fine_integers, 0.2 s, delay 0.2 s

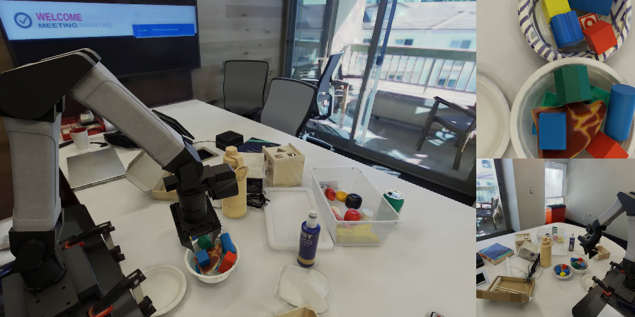R 297 -99 148, 20 32 -93, 94 -31 10, 45. Camera 55 -509 633, 58 67 -46, 75 -66 -1
29688,-9934,14848,-23782,-17505,-5370,4534

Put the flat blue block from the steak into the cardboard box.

30784,-7427,11022,-23691,-17354,-5231,4564
